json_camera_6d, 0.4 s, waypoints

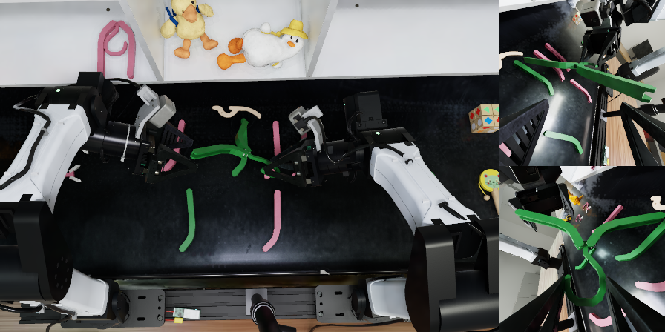R 46 -1 777, -93 13 35, 30 -33 90, 46. L -109 -22 744, 92 19 35, 21 53 -83, 85. Camera 891, 1 -24 -97
{"right": {"position": [0.046, -0.001, 0.777], "rotation": [-0.229, -0.937, -0.265, 0.299, -0.326, 0.897], "gripper": 0.046}, "left": {"position": [-0.109, -0.022, 0.744], "rotation": [0.336, -0.830, -0.446, 0.205, 0.526, -0.825], "gripper": 0.085}}

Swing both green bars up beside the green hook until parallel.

{"right": {"position": [0.058, -0.006, 0.790], "rotation": [-0.437, -0.654, -0.618, 0.032, -0.698, 0.715], "gripper": 0.001}, "left": {"position": [-0.083, -0.018, 0.780], "rotation": [0.456, -0.672, -0.583, 0.083, 0.684, -0.724], "gripper": 0.086}}
